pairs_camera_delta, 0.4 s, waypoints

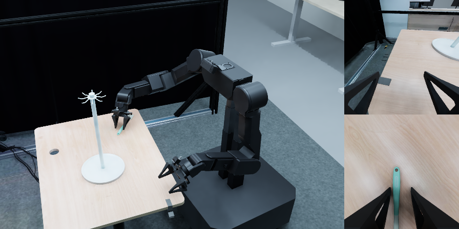R -291 71 2030, -15 99 8, -97 -16 20, 45. L -28 304 1601, -83 54 -16, -47 -51 72, 99. Base. Camera 1219, 0 -83 -56

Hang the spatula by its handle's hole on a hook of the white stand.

R: position x=+1 y=+1 z=+0 rotation rx=+0.2 ry=+0.2 rz=+0.0 grip=-3 | L: position x=+0 y=+0 z=+0 grip=+1 | base forward=+0 left=+0 turn_left=+0.0
